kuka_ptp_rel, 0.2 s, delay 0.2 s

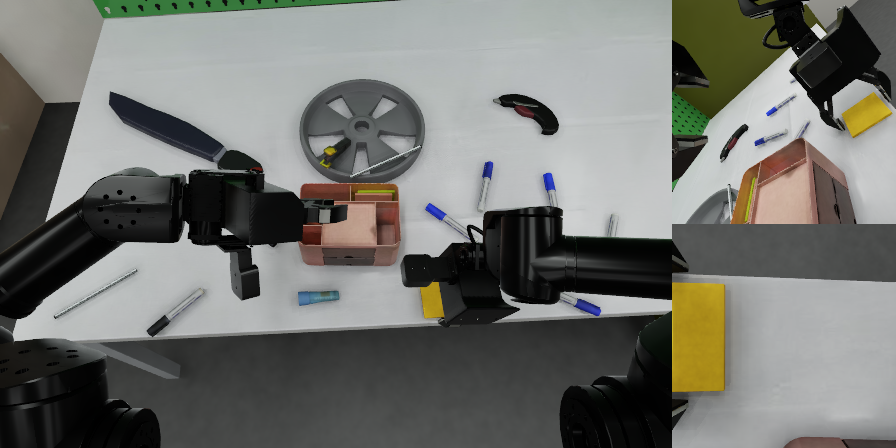R joints -52 -58 98 -127 -19 55 28, 265 -175 2, -1 21 -98, 100 2 0, 87. L joints -30 58 -44 -128 -68 -39 -18, 339 19 245, 27 -84 -47, 59 53 -61, 35. Camera -1 -1 857, 46 2 -89, -3 -100 -4

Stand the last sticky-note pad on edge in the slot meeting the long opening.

R: PTP_REL {A1 0.11, A2 0.17, A3 0.03, A4 0.38, A5 0.07, A6 -0.26, A7 0.00}
R: GRIP(86.6)
L: GRIP(33.8)
